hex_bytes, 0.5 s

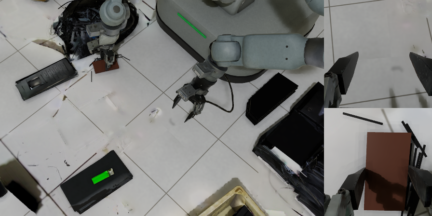R -200 1271 883, -19 98 -10, -41 1 91, 56. L 107 1117 571, -42 85 -32, -61 -1 79, 68. Camera 1288, 3 88 47, 100 -4 0

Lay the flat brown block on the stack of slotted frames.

7FC8BA8087FC7ED7B9828800800800800800800533
